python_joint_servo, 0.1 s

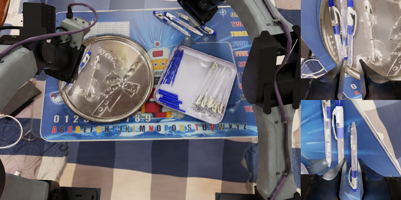R joints 13 147 129 -52 -20 -41, 534 -96 23, 26 41 -88, 84 -54 -1, 21. L joints 0 95 58 -31 7 22, 336 245 55, 37 -12 -92, -38 -92 -3, 25. Camera 53 8 733, 30 3 -95, 4 -100 -2
right.servo_j([0.219, 2.562, 2.259, -0.899, -0.349, -0.714])
right.gripper.move(0.021)
left.servo_j([0.008, 1.666, 1.019, -0.546, 0.119, 0.379])
left.gripper.move(0.025)

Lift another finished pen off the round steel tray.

right.servo_j([0.215, 2.535, 2.255, -0.910, -0.347, -0.720])
right.gripper.move(0.020)
left.servo_j([0.003, 1.673, 1.021, -0.550, 0.111, 0.378])
